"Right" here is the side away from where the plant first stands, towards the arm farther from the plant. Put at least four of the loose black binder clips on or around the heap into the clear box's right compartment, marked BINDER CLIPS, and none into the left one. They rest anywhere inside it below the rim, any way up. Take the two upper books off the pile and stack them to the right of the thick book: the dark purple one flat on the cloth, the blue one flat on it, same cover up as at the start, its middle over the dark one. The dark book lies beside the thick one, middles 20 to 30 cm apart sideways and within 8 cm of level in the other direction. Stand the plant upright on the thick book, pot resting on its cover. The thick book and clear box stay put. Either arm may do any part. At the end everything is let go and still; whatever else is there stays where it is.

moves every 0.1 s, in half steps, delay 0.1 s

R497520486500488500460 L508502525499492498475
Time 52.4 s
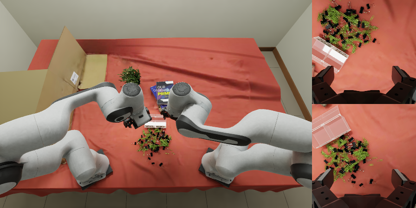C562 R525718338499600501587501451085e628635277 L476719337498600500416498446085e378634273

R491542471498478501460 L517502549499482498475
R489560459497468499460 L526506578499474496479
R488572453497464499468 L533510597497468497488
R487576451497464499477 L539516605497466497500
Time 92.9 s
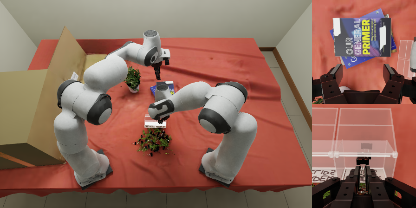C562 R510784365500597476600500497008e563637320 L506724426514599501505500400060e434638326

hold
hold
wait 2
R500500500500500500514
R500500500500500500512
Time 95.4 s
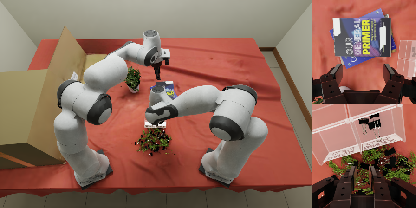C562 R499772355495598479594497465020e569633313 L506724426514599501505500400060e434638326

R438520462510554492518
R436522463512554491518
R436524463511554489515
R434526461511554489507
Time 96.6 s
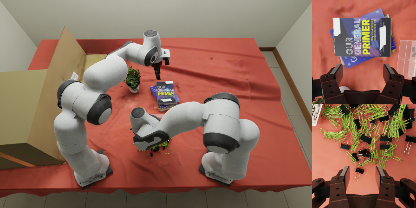C562 R473775332496600492536494407039e557636304 L506724426514599501505500400060e434638326

R444562494513550490500
R454570503512546491500
R464568512512538493500
R470562516511524496500
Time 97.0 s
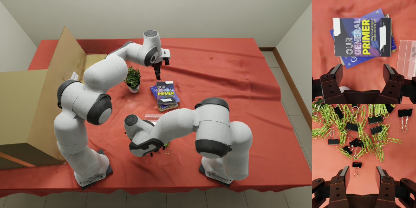C562 R468781327499600495512496401039e551640301 L506724426514599501505500400060e434638326

R473554519509514496500
R474546516508508499500
R476540516506506500500
R477536513506504500500
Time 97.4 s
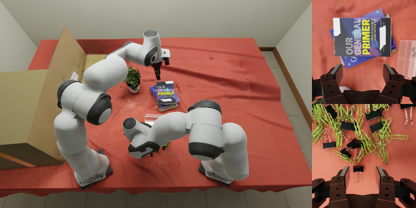C562 R467787328500600498504498400039e545644301 L506724426514599501505500400060e434638326

R478532511504504500500
R478532511
R478534509
R478532509
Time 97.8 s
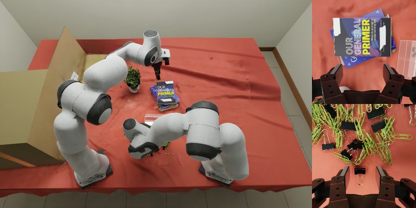C562 R467790328501600498502498400039e544645301 L506724426514599501505500400060e434638326

R477528507
R477522507
R478518504
R478516504
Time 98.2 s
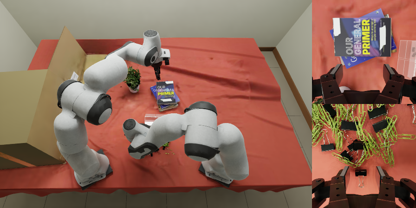C562 R467792329501600498502498400039e542647301 L506724426514599501505500400060e434638326

R482516503
R488514502
R493508503
hold
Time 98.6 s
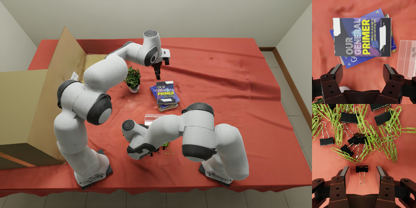C562 R465794329500600499502499400039e540648301 L506724426514599501505500400060e434638326

hold
R503494501
R504494500
R505496502
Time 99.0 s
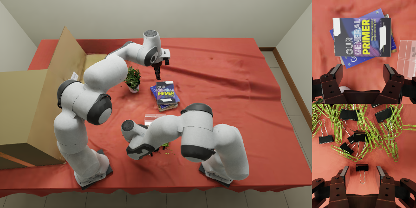C562 R464794329500600500502500400039e539649300 L506724426514599501505500400060e434638326

R504496500
R504496500
R504496499
R504496499
R504496499
R504496499
R504496499
R506496498
R506498498
R506498498
R506500498
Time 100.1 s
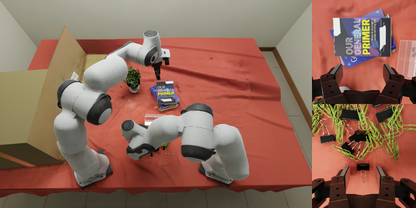C562 R464794329500600500502500400039e540649300 L506724426514599501505500400060e434638326

R504500499
hold
hold
hold
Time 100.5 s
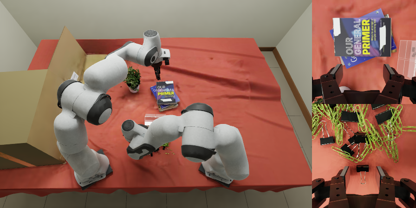C562 R464794329500600500502500400039e540649300 L506724426514599501505500400060e434638326

hold
R500500500500500500461
R500500500500500500461
R500500500500500500464
R500500500500500500473
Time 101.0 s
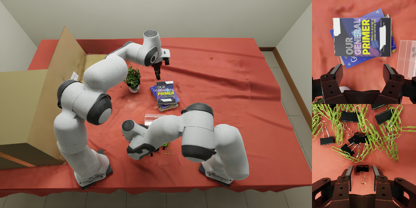C562 R464794329500600500502500400023e540649300 L506724426514599501505500400060e434638326

R500500500500500500482
R500500500500500500482
R500500500500500500482
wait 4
R503468501
R505438502
R523418508500490500490
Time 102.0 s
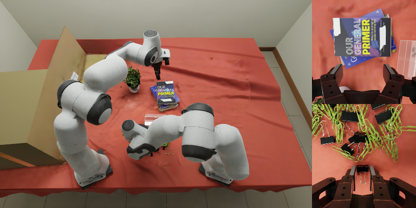C562 R464792329500600500501500400018e541648300 L506724426514599501505500400060e434638326

R540410515498480501490
R557428521496464501490
R570448524495454504490
R579470532495448504490
